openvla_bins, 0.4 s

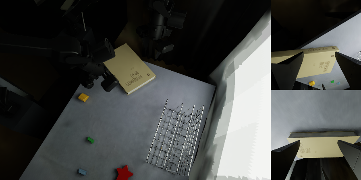R -116 -66 723, 31 18 93, -58 -74 34, 86. L 72 -176 771, -10 66 74, 59 64 -49, 72. Camera 702, 0 -43 -90

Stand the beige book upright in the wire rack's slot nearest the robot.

126 132 142 128 131 125 79 124 138 139 126 120 136 214
